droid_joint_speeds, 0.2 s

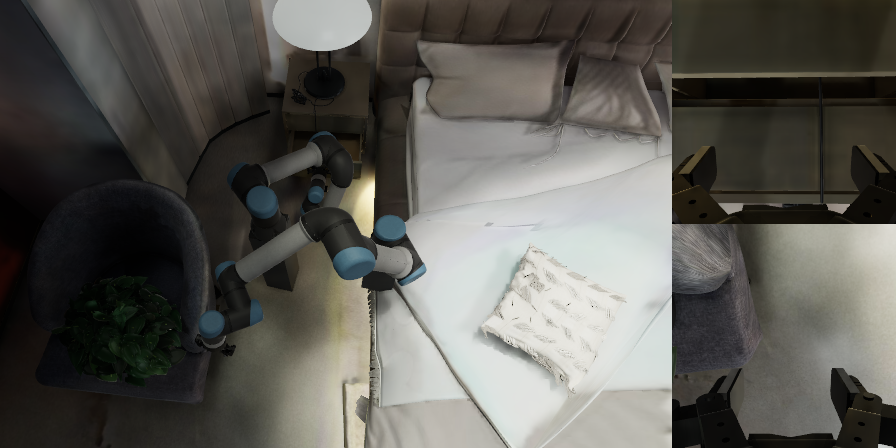R joints -52 -55 80 -125 -90 130, -563 248 666, -10 13 -99, -3 -99 -13, 55. L joints -220 14 94 -260 -46 -201, 574 172 241, 93 13 -34, -14 99 0, 85. Camera -804 -236 2303, 45 11 -89, 23 -97 0

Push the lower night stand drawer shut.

[0.00, 0.00, 0.00, 0.00, 0.00, 0.00, 0.35, -0.07, 0.31, -0.32, 0.05, 0.06, -0.05, 0.00]
